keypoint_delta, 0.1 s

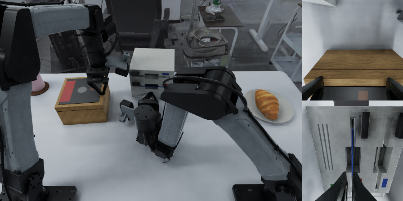R -11 505 522, 7 1 100, -3 -100 2, 10. L -178 454 536, 0 100 -1, 6 -1 -100, 81. Camera 563, -1 71 70, 100 2 0

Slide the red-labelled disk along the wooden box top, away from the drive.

R500499517505494499507503498 L489503501505500506493500496
